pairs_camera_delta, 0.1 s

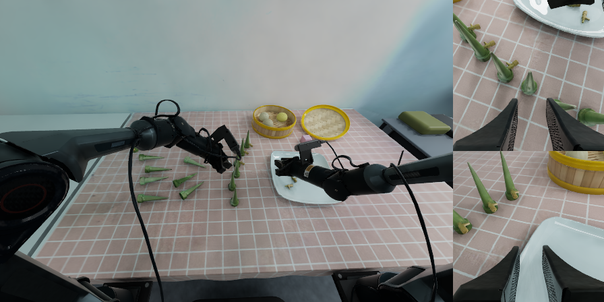R 206 41 583, -35 -19 92, 93 -21 31, 23. L -1 36 528, 57 39 73, 36 68 -64, 28. Camera 515, 0 -69 -72

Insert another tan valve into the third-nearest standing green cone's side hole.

R: position x=+38 y=+4 z=-2 rotation rx=-0.5 ry=+8.8 rz=+7.9 grip=+1 | L: position x=+9 y=+12 z=+18 rotation rx=-1.3 ry=-0.7 rz=-0.8 grip=+1
